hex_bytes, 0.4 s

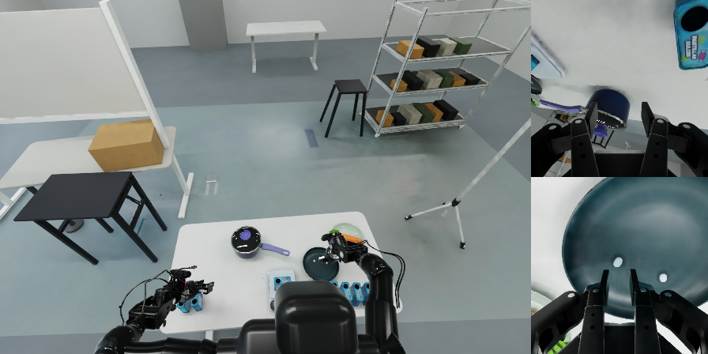R 299 1252 544, -4 98 18, -98 -1 -20, 26. L -307 1120 383, 37 79 49, -93 27 26, 56. Camera 1296, -2 73 69, 100 3 0

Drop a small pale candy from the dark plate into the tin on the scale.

8237FB8D6800800800BFF8008008008008008005BF
